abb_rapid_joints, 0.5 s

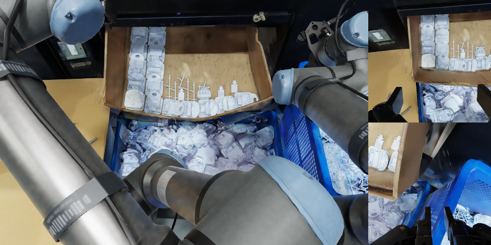R joints -84 -75 -133 -33 86 -24, 462 -322 247, 47 -2 -88, 41 -88 24, 18. L joints -44 -53 -109 -84 70 40, 374 281 485, 52 3 -86, 1 -100 -3, 88. Camera -146 22 856, 55 5 -83, 5 -100 -3
T_ROB_R: MoveAbsJ [-84.1,-75.5,-133.3,-33.3,86.4,-23.7], vmax, fine, tool0;
T_ROB_R: g_MoveTo 17.8;
T_ROB_L: MoveAbsJ [-44.3,-52.5,-109.5,-83.9,69.7,40.5], vmax, fine, tool0;
T_ROB_L: g_MoveTo 87.6;

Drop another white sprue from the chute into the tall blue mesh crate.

T_ROB_R: MoveAbsJ [-62.0,-79.9,-135.5,-28.2,76.8,32.4], vmax, fine, tool0;
T_ROB_R: g_MoveTo 17.3;
